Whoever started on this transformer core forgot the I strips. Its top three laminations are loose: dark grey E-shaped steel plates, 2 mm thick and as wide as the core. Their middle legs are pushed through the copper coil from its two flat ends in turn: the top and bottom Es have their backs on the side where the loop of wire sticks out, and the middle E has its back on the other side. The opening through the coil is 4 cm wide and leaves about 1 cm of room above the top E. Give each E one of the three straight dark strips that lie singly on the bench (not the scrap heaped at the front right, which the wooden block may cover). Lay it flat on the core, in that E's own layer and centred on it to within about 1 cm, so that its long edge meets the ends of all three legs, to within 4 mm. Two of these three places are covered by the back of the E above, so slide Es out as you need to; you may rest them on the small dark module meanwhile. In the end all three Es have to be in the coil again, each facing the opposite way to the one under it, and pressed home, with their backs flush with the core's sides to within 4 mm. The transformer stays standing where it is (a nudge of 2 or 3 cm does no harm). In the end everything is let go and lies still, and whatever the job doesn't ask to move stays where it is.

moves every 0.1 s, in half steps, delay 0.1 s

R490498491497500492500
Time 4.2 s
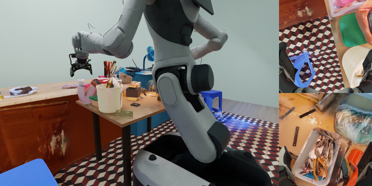C513 R568530611423557529535500594121e639468522 L400529500472584547585499552121e477483420

R481498480494500483500
R466492466490498475500e529464518
R461492459488498468500e530464530
R455492451488494465500
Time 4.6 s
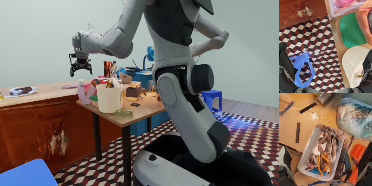C513 R565529608434570527538500593121e641466524 L400529500472584547585499552121e477483420

R452490454487496467500
R450486457487496467500
R448484459488496468500
R446486459488496468500
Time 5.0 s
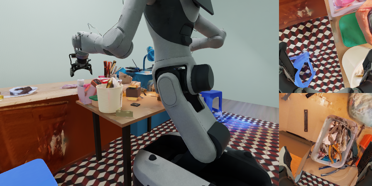C513 R558529600452586519538500593121e643464532 L400529500472584547585499552121e477483420

R446486459488496468500
R446486462488496468500
R444486463488498468500e442490644
R445486466488500468500e427464664
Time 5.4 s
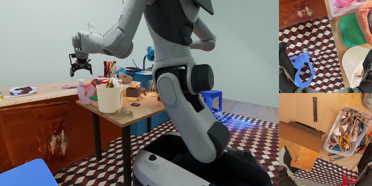C513 R548528589478597508539501592121e634467554 L400529500472584547585499552121e477483420

R453488474491498465500
R452490478491500465500
R452490478491504462500e363408643
R448490477489510458500e336402627
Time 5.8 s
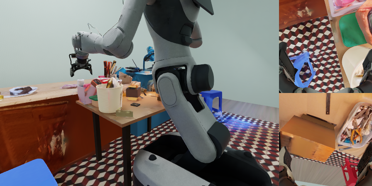C513 R538527580498600497540503592121e617459582 L400529500472584547585499552121e477483420

R444490476489514452500e314400610
R435490479488520451500e302408588
R429490487490524451500e299416561
R422496500495528458500e324440530
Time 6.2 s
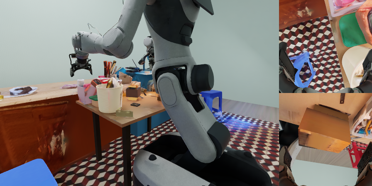C513 R530528570520596482549506587121e594451596 L400529500472584547585499552121e477483420

R422502502497528473500e370474501
R434514492494532486500
R446522489494534492500
R453526492497536497500
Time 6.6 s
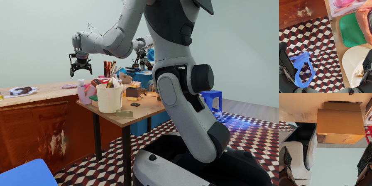C513 R516529570531591472568499573121e570445598 L400529500472584547585499552121e477483420

R457528496500536500500e481512491
R463528499503536503500e473466506
R468528509506536503500
R471526520511536502500
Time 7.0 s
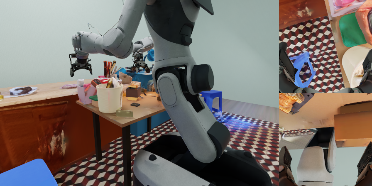C513 R507534568522590463585501553121e566445597 L400529500472584547585499552121e477483420

R472526525514536502500e475454504
R477526522516534501500
R477526520514534502500
R479526514514534502500
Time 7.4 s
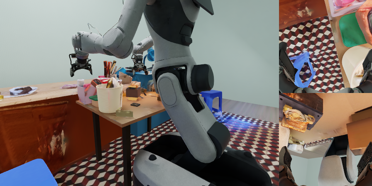C513 R501540572509594467596500527121e562438598 L400529500472584547585499552121e477483420

R482528514513534501500
R485530513513532501500
R482528514513534501500
R490516505506520500500e489496498
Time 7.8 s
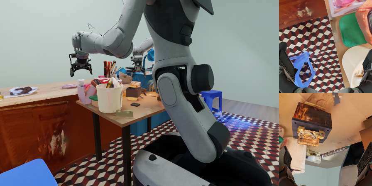C513 R497544575502597475600500505121e562440597 L400529500472584547585499552121e477483420

R492516503506516500500e479484497
R489516515513520498500
R488514511510518498500
R493510502504510498500
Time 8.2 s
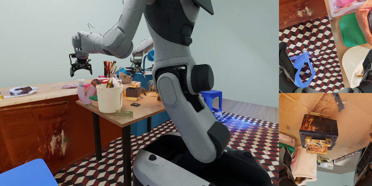C513 R494548577498598482599499487121e560440597 L400529500472584547585499552121e477483420

R492508500503508500500e477484495
R492510503504510501500e474480496
R493508510507510498500
R493508507507510498500
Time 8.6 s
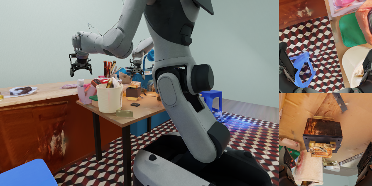C513 R493550578497599484598500480121e557439596 L400529500472584547585499552121e477483420

R492508503506510500500
R494510500504510498500
R496506502501506499500e481490494
R496502499e484488497
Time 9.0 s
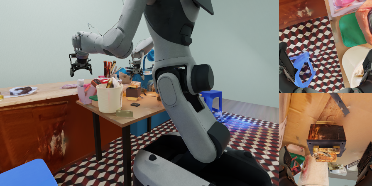C513 R492552579497599488596499471121e556439595 L400529500472584547585499552121e477483420

hold
hold
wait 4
R495508479
R489514458
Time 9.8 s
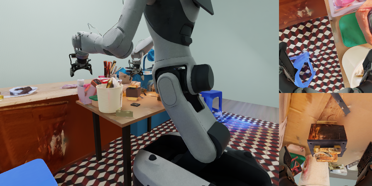C513 R491552579497599488596499471121e554438595 L400529500472584547585499552121e477483420

R487524437
R484530429
R489526444
R492538458
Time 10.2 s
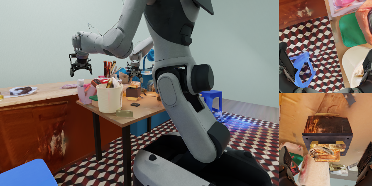C513 R488556568497599488596500471121e549442591 L400529500472584547585499552121e477483420

R493556466
R497544470
R502522483
R500508497
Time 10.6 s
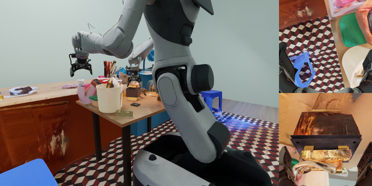C513 R487564563497599488596499471121e546448587 L400529500472584547585499552121e477483420

R501504499500500500477
R503502497500500500477
R503502497500500500486
R503502497500500500494
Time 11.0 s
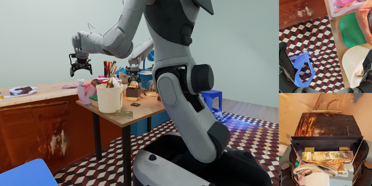C513 R487565563497599488596500471104e545448586 L400529500472584547585499552121e477483420

R503502497500500500494
R503502497500500500494
R509500519499500499504
R516498544
R513498542
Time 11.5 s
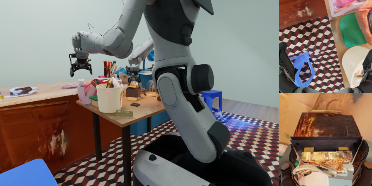C513 R487565564497599488596499472104e546448587 L400529500472584547585499552121e477483420

R507498525
R503500503
hold
R504500501500500500515
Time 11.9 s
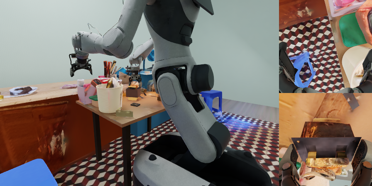C513 R488564569497599488596499471101e547447588 L400529500472584547585499552121e477483420

R504500501500500500515
R503500503500500500510
hold
hold
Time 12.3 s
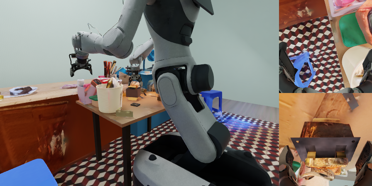C513 R489564569497599488596499472114e547447588 L400529500472584547585499552121e477483420

hold
hold
R508484518496500502500
R512466535490500505500
R525468550488504508500
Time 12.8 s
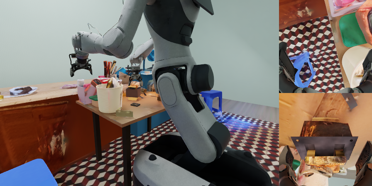C513 R489562570496599485596500472114e550446590 L400529500472584547585499552121e477483420

R536480549486504509500
R548492530485504508460
R549496512485506508460
R542500492492506506460
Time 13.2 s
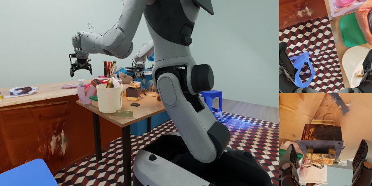C513 R496558577489596475595503470092e560442596 L400529500472584547585499552121e477483420

R536502484499504504460
R519500474500502503460
R507500471500500500471
R495498466499500499487
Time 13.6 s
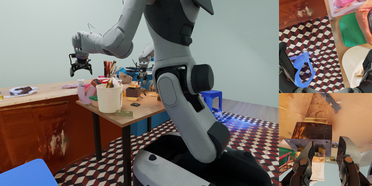C513 R502558574486596474594505468035e566441598 L400529500472584547585499552121e477483420

R491500468
R489500471e498514496
R493500478e503514497
R495500479
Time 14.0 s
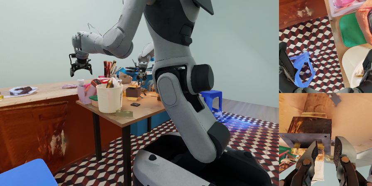C513 R501558570486596474594505467028e565442598 L400529500472584547585499552121e477483420

R498502485
R496502486
R494500483
R494500483
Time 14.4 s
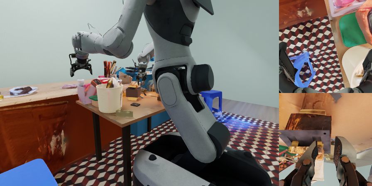C513 R500558567486596474594505467028e565444597 L400529500472584547585499552121e477483420

R494500483
R495500487
R498500490
R500502494
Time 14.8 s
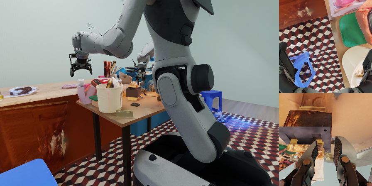C513 R499558565486595474594505467028e564444597 L400529500472584547585499552121e477483420

R500502494
hold
hold
hold
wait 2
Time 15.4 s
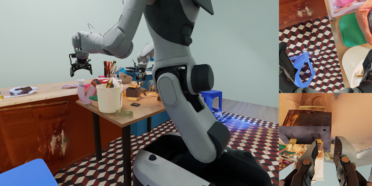C513 R499558564486595474594505468028e564444597 L400529500472584547585499552121e477483420

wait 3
R499504501
R499508501
R499510501500498500500
R500508500
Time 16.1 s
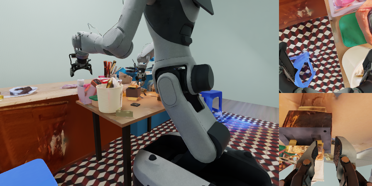C513 R499559564486595474594505468028e564445596 L400529500472584547585499552121e477483420

R501506501
R503504500
R503504500
R503506500
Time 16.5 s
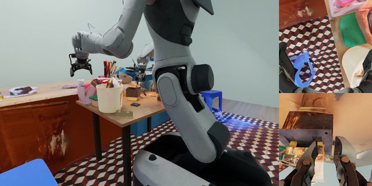C513 R498560565486595474595505468028e563445596 L400529500472584547585499552121e477483420

R503506500
R503506500
R503504500
R501504501
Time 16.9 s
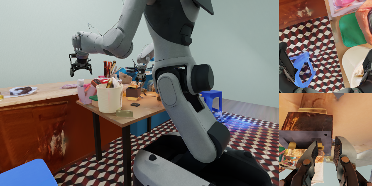C513 R498561565486595474595505468028e563446596 L400529500472584547585499552121e477483420

R501504501
R503506500
R501506499
R501506499
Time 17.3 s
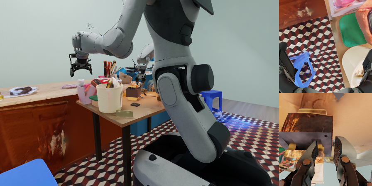C513 R498562565486595474595505468027e563446596 L400529500472584547585499552121e477483420

R500500500
hold
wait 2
R500500500500500500473
R500500500500500500473
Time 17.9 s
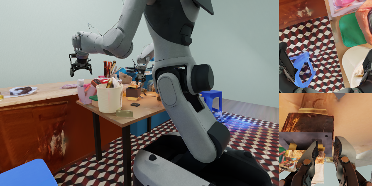C513 R498562565486595473595505468021e562446596 L400529500472584547585499552121e477483420

R501502501500500500485
R501502501500500500485
R501502501500500500485
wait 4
R507496507511500497490
R512490514524502495490
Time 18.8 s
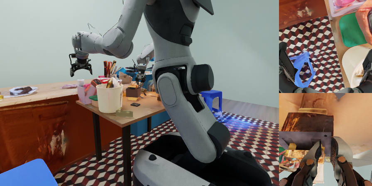C513 R498562564486595473595505468015e562446596 L400529500472584547585499552121e477483420

R517492535515500495490
R519494550
R522498574
R522498574
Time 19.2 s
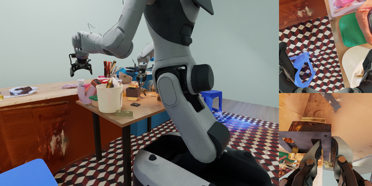C513 R501561570489598482595505469015e563444597 L400529500472584547585499552121e477483420

R543494542501504501490e553496513
R564490512503508500490e573496515
R572492489499510499490
R567490477497508500490 L516502509500506500500
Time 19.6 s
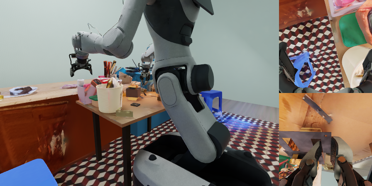C513 R510559578488598484594506466015e574442599 L400529500472584547585499552121e477483420

R565488470499508499490 L534502520499510499500
R565486467499508499490 L542504525499512499500
R549486458500508500490e554502497 L554504530499516499500e504498490
R539490449500508500490e542510495 L564506534497518500500e505498488
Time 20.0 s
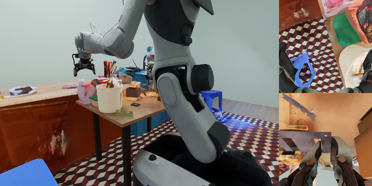C513 R521558573487598484592506461015e584441600 L405529503475584548588499548121e478483420

R534490436497506500490 L565506535497520500500
R526494459 L544504523500514500500
R512498457499504499490 L544504523499512499500
R504502447 L555506531497516500500
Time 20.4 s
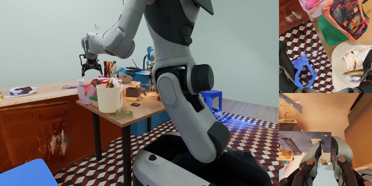C513 R527556563486598484591506458015e590442600 L416530509481585549593500537121e479483418

R502502426499502499490 L569506540499520499500
R499500448 L548504527500514500500
R495502446500502500490e490528491 L547504526500514500500
R489508444e482538487 L557506533497518500500e494498503
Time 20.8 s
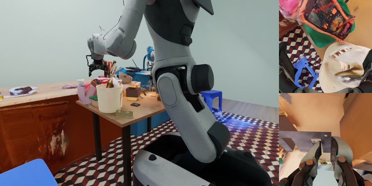C513 R528556552487598486589506454015e587447599 L428532515486585550597500526121e480484419

R488510424497502500490 L569506540499520499500e493500507
R499508442 L544502526499514501500
R499512442496500496490 L542506525499512501500
R491518441 L555508534499516499500
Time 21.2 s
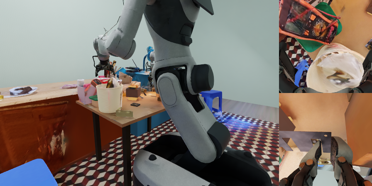C513 R524558542485598488587507452015e582453596 L438533521492586550599501515121e480484421

R485520430499500499490 L569508540499520499500
R492514447 L544506526499514501500
R486518453497500500490e479536476 L545510525500514500500e492500509
R472526456500504500490e474544469 L554514530499516499500e492500515
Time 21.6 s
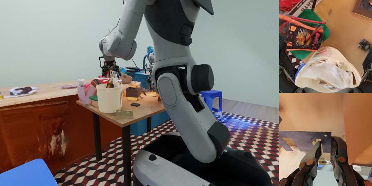C513 R522561532486598487587506451015e575460592 L449535527497587550600501504121e480485424

R470530443 L565518532497520500500
R479518457 L544512523499514501500
R476520464497502500490 L545518522500514500500
R467530465 L551528524499516501500
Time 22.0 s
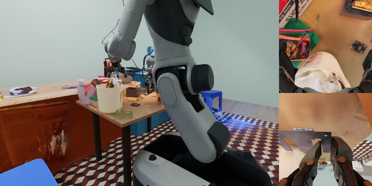C513 R517566524486598487586506450015e570466587 L458537532502587549600501494121e480486426

R464534456 L562532527499518499500
R474524466499502501490 L545522519499514499500
R477520474e491526471 L530524511500510500500
R478520480e493524472 L525528509500510500500
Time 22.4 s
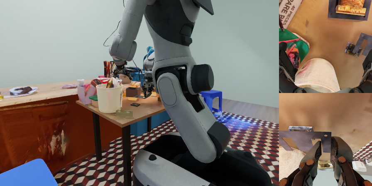C513 R511572517485598487585506448015e564472580 L468543537508588548598501482121e481487430

R481520480 L526530504500510500500
R484516482 L519524506500508500500
R487512485 L516518503
R488510489 L513514504500504500500
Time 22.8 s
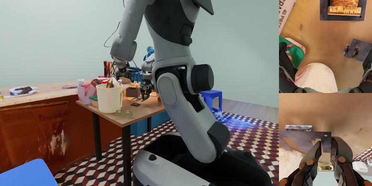C513 R507576514485598487585506447015e562476575 L472548537510588547597501477121e481487431

R491508492499502501490 L513512504
R493506493 L510512504500504500500
R493506493 L510510504
R491506492 L509508502500504500500
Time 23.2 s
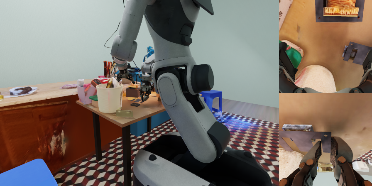C513 R506578512485598487584506446015e561477573 L474551538511588547597501475121e482487432

R491506492 L510508504
R494504495 L506506503
L504502501
hold
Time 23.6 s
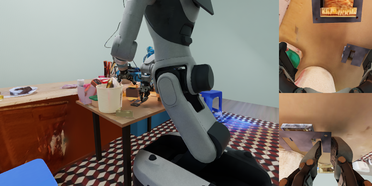C513 R505579511485598487584506446015e560477572 L475552538512588547596501473121e482487432

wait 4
R496520496499498501490 L508504512493502502500
R490542491499498504490 L514510521486502504500
R497532494 L522512536478500507500
R503512497 L523518543471500509500
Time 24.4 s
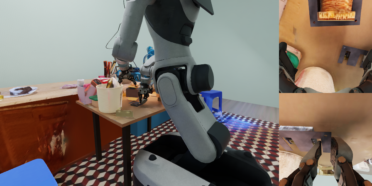C513 R503583510483597486584507447015e559479569 L477554540510591540596501473121e483488439

R500502500500500500514 L529522551471502509500
R500500500500500500512 L528528550469502510500
R500484500500500500509 L525544538475500507500
R501468501 L517556532482500505500
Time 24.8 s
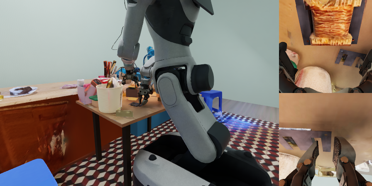C513 R503583510483597486585507447025e559479569 L483560549504598519596501472121e485487459

R499472504 L506544514487500505500
R514476529503494497506 L503516506
R534472549507486493506e527480538 L499504501
R538470562510484492500e533476544 L499504499
